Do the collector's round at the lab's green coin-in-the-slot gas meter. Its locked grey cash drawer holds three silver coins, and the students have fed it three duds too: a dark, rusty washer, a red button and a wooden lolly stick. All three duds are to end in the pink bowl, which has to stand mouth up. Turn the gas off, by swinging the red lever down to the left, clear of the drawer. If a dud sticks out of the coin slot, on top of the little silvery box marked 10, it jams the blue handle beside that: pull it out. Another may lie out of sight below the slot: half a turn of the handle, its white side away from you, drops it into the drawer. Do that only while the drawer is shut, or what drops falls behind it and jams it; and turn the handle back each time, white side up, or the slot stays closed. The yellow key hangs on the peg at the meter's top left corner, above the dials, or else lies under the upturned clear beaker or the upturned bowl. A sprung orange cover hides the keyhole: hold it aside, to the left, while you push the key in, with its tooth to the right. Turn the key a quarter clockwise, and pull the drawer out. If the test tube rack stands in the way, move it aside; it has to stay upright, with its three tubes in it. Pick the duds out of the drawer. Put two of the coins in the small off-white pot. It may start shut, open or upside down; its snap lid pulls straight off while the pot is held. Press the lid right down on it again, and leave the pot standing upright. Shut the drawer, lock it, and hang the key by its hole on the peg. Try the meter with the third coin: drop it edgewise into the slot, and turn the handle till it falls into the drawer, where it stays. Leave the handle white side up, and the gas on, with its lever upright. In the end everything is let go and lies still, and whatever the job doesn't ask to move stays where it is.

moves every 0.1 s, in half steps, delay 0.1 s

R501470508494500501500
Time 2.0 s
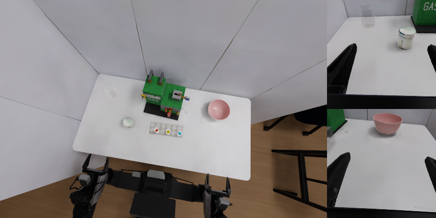C574 R576702213517504598598497483098 L413698240518502598598503482098

R503440518486500502500
R507416541478500504500
R511414563472500505500
R513426587469498507500
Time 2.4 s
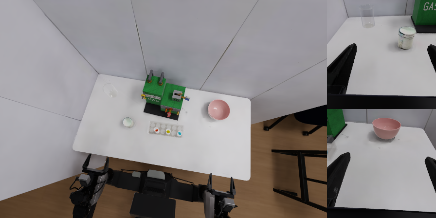C574 R577688217518510598598497482098 L413698240518502598598503482098

R513438601469498507500
R517464597470498503500
R511480589474496500500
R506490584476494502500
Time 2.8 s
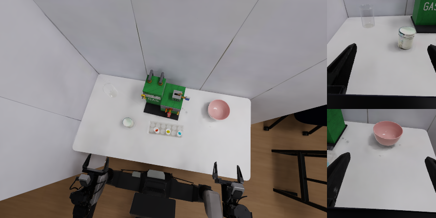C574 R579675232516524596599496485098 L413698240518502598598503482098

R502496557484494501500
R487502555481486497500
R474498563477478494500
R477494557483480495500
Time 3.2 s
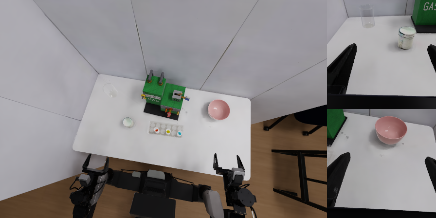C574 R578673243511535593599492492098 L413698240518502598598503482098

R471506554481478495500
R462508553476472492500
R452504563478466490500
R448512566476466490500
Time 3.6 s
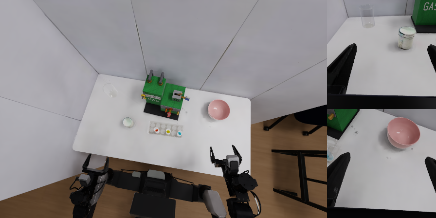C574 R572672253498546589598485510098 L413698240518502598598503482098

R446522562476466492500
R442522563476464492500
R441528559476464492500
R439528557478464492500
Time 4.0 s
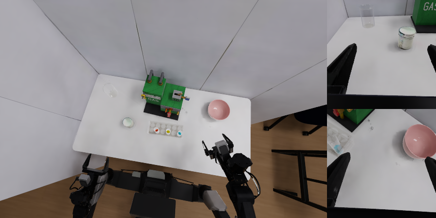C574 R562673263482558580592480535098 L413698240518502598598503482098

R436536552479464494500
R434536550481464493500
R455530534485478496500
R452532531485478496500
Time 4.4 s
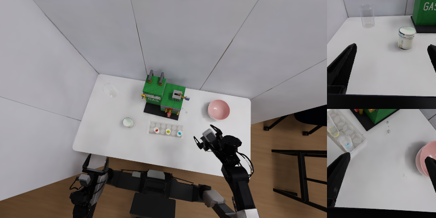C574 R552677271470568567580480556098 L413698240518502598598503482098

R444534530485470494500
R454526526489476498500
R453536524486476498500
R443540522485470496500
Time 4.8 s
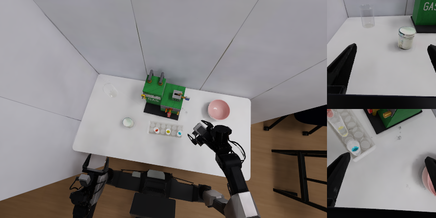C574 R543681276462573556569482570098 L413698240518502598598503482098

R451532523489478498500
R448542519487478498500
R440542516485470496500
R449536513487476498500
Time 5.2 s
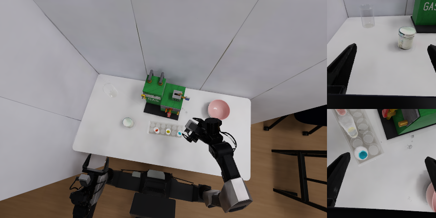C574 R534686278455577545555485582098 L413698240518502598598503482098

R447546513487476498500
R441550508487470498500
R448542507488476500500
R450548505487478498500
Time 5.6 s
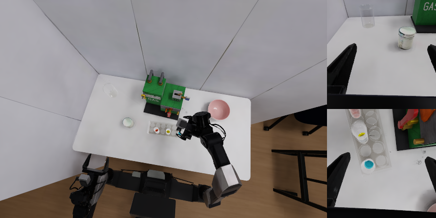C574 R525692280450581531539489591098 L413698240518502598598503482098

R451544500490478500500
R451542498490478500500
R465534500490484500500
R472528501492488501500
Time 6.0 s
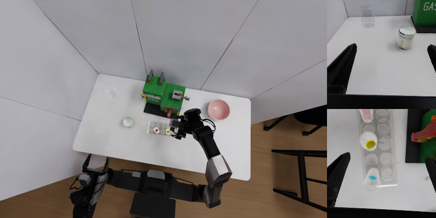C574 R517699280447583519526494596098 L413698240518502598598503482098

R475526498494490501500
R477522496494490501500
R479518497496492501500
R484516499496494501500
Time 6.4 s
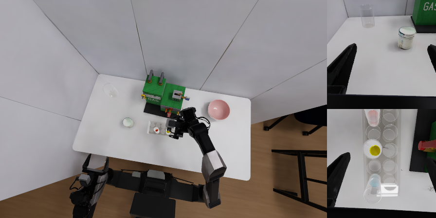C574 R513702279446583513519497598098 L413698240518502598598503482098

R485516496496494501500
R483514497496492501500
R483512497496492501500
R488510500
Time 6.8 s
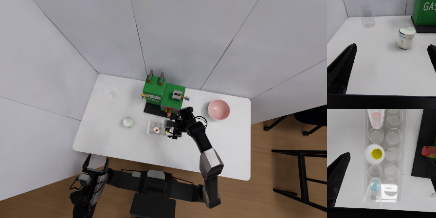C574 R511704279445583510514498599098 L413698240518502598598503482098

R494508501
R496504501
hold
hold
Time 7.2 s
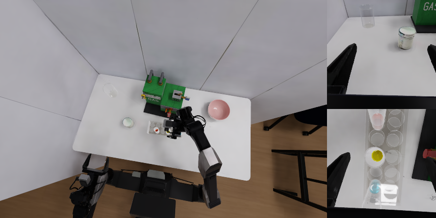C574 R510705279446583508513499599098 L413698240518502598598503482098

hold
hold
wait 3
R502524500498500486500
R502550498495500472500
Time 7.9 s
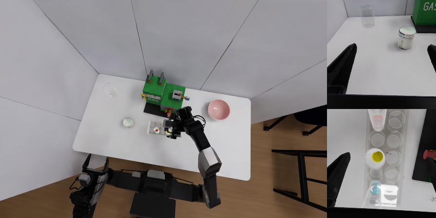C574 R510706279446584508513499599098 L413698240518502598598503482098

R497568496494500465500
R495572497492500465500
R494548499494498479500
R494540499496498489500
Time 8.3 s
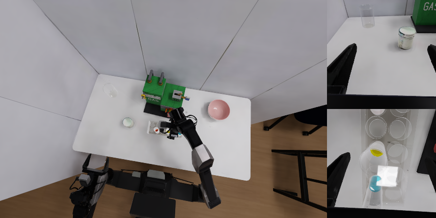C574 R510716278465593505513499599098 L413698240518502598598503482098

R500540500498500490500
R502538500499500494500
R502530500
R502516502
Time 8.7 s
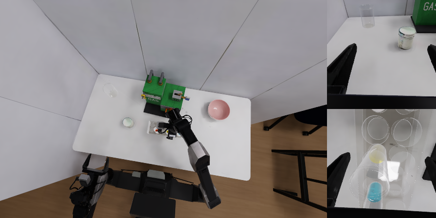C574 R509724278469595503512501599098 L413698240518502598598503482098

R502502502502502500462
R502496502502502500462
R502496502502502500476
R502496502502500500481
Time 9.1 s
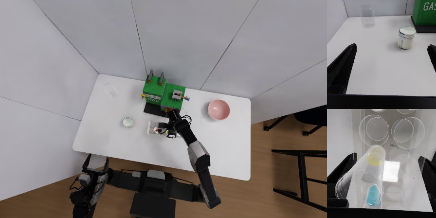C574 R509725278470595503513501599080 L413698240518502598598503482098

R502496502502500500481
R502496502502500500481
R502486502
R502476502
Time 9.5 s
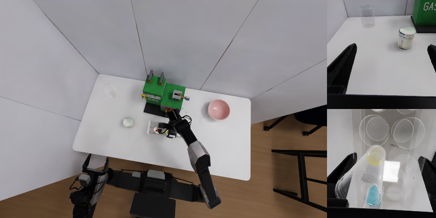C574 R510725278470595503513501599080 L413698240518502598598503482098

R498470502
R495470505
R497482505
R494494503
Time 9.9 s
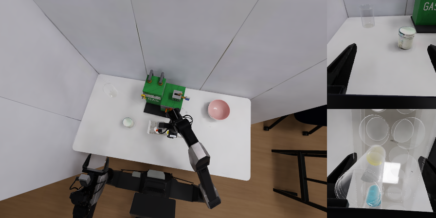C574 R510720278471596504513500599080 L413698240518502598598503482098

hold
R496498501
R496496501
R496496501
R496496501
R498496500
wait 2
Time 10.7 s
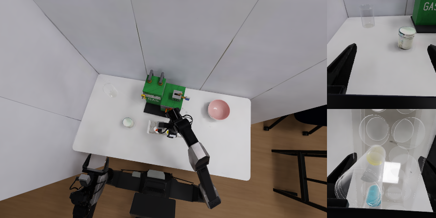C574 R510720278470595504513500599080 L413698240518502598598503482098

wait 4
R526498487500510500490
R552498475500518500490
R577486462500524500490
R581474466504524501490
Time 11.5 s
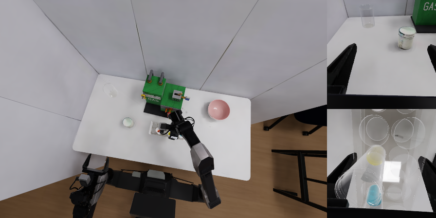C574 R515723275471596504519502598080 L413698240518502598598503482098

R565474477506520501490
R565480475504520499490
R569486474504522499490
R565490475502520498490
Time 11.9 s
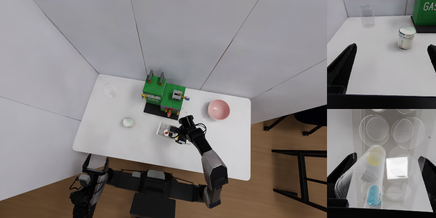C574 R527720269471595509532501595080 L413698240518502598598503482098

R567488478502522500490
R569490478502524500490
R563492479502522500490
R566492481502520500490
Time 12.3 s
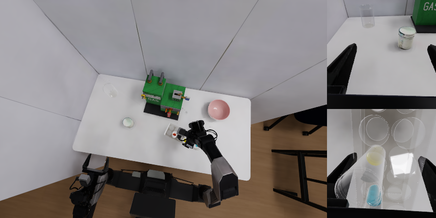C574 R539720264473595513545501589080 L413698240518502598598503482098

R572494480502522500490
R566496481502522500490
R566494481502522500490
R572494482502524500490
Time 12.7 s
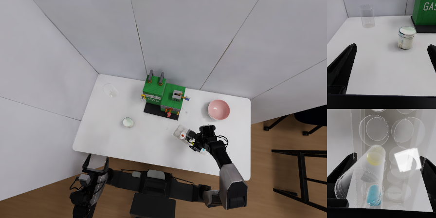C574 R550719260475595517556500583080 L413698240518502598598503482098

R568496482500522498490
R568498484500522500490
R574500483500524500490
R568500484500522498490
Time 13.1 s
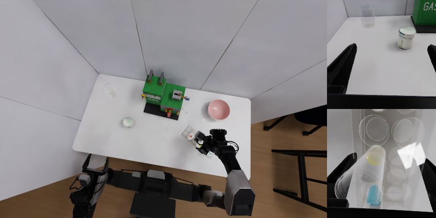C574 R562719257477595520567501574080 L413698240518502598598503482098

R568500484502522498490
R574500483502524500490
R568502484500522500490
R571500486500522500490
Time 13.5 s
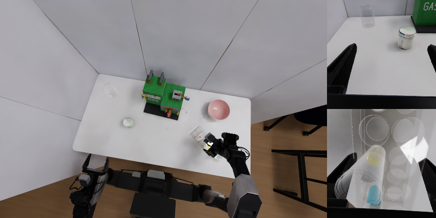C574 R574719253480595523577500564080 L413698240518502598598503482098

R575502485498524500490
R568504484498524500490
R568504484498522500490
R574504483498524500490
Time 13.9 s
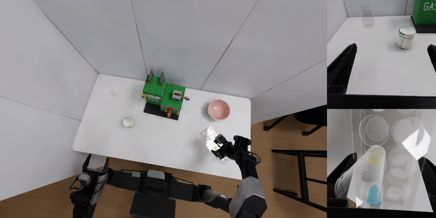C574 R586718251484595526584500554080 L413698240518502598598503482098

R568506484498522500490
R570506484498522500490
R574504483498524500490
R569504486498522500490
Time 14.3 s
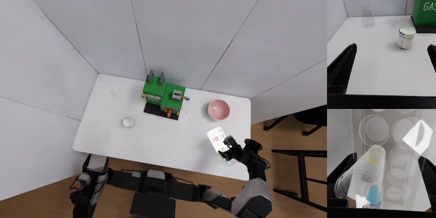C574 R599719248487595528591500542080 L413698240518502598598503482098

R568506484498522500490
R570508482498522502490
R566508483498522500490
R558510486498520500490
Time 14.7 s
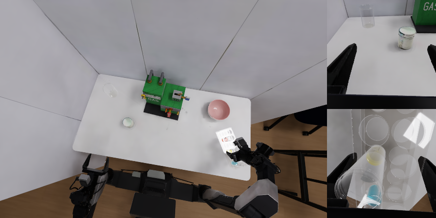C574 R611719246492595530596499529080 L413698240518502598598503482098

R549512488498516502490
R543512489498514502490
R529510493498510500490
R520514497
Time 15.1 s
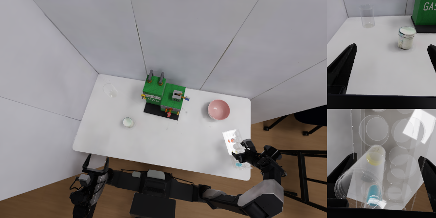C574 R619720244494595531598500520080 L413698240518502598598503482098

R514516498
R510520496
R505522495
R503520495
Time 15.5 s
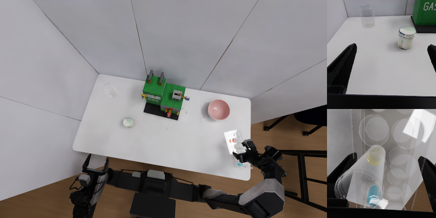C574 R621722244495595531598499518080 L413698240518502598598503482098

R503520495
R502520498
R502516498
R502512498496502503519
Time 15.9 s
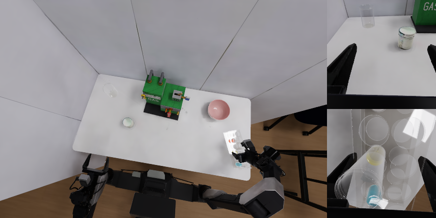C574 R621724244495595531598499518080 L413698240518502598598503482098

R502506498498502502519
R502506498498502500515
R501508496
R501508494
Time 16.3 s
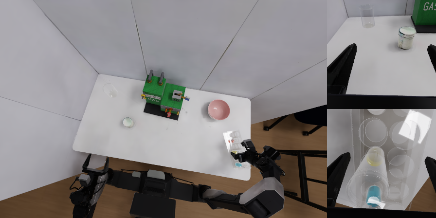C574 R621724244495595532598499518098 L413698240518502598598503482098

R499508494
R499506496
R500506498
hold
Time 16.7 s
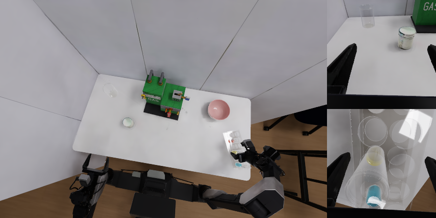C574 R622725244495595531598499518098 L413698240518502598598503482098

hold
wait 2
R500476500
R500454500502498502500
R503428504516498501500
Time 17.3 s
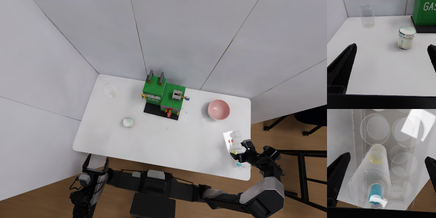C574 R621723243494595529598501517098 L413698240518502598598503482098

R503416506529500503500
R503408508537504502500
R500406512541504501500
R485438533530506497494
